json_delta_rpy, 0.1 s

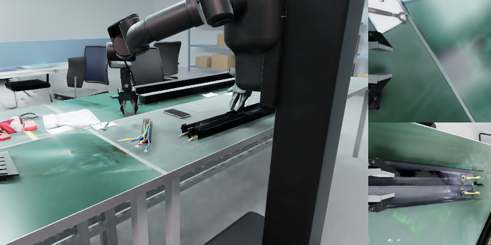R 189 -169 70, 1 50 -87, 100 -2 0, 30. L 534 212 57, 16 -15 -98, -56 -83 4, 40. Camera -633 963 457, 69 -66 -32, -69 -72 0

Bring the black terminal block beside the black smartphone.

{"left": {"position": {"x": -16.6, "y": -5.2, "z": -1.1}, "rotation": {"roll": 1.7, "pitch": 2.2, "yaw": -0.4}, "grip": 0.38}}
